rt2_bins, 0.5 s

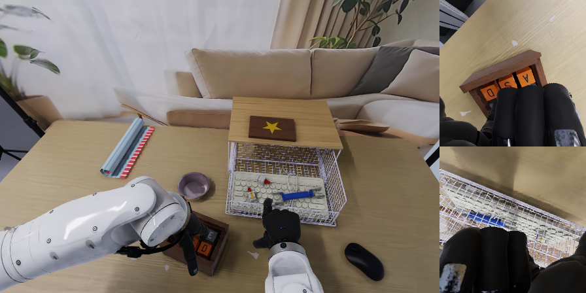R 402 -176 75, 36 17 -92, -89 35 -29, 98, tips -45 -84 211, -28 -215 210, -20 -127 106, -7 -125 94, 13 -116 90. L 319 74 117, -55 0 -84, 83 -9 -55, 92, tips -61 96 206, -43 219 207, -19 130 105, -5 129 94, 12 123 88. Camera 93 -24 719, 70 1 -72, 1 -100 -1

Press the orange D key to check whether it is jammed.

0 128 128 128 128 128 128 0 128 128 128 128 128 128 128 128 128 128 128 128 128 128 128 118 124 123 128 128 128 0 128 128 128 128 128 128 128 128 128 128 128 128 128 128 128
